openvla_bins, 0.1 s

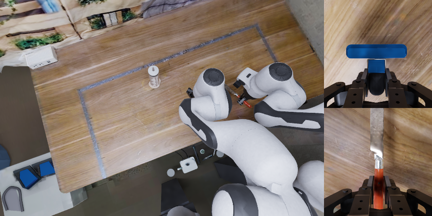R 383 -48 976, 1 21 98, 71 -69 14, 13. L 172 -36 996, 0 21 98, 86 50 -11, 20. Camera 1027, 0 -21 -98

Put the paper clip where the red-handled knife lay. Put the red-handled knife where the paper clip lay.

132 128 128 129 126 124 0 133 124 132 128 128 128 1
